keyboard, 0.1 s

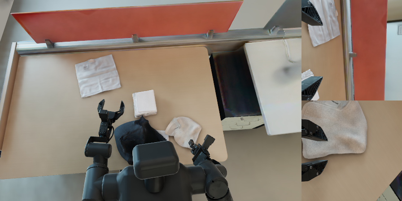R 295 1286 166, 6 88 47, 86 19 -47, 46. L -232 1104 419, 11 26 96, 99 -2 -10, 108. Camera 1441, 0 94 35, 100 0 0

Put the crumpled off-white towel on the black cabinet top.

R> f3 x1
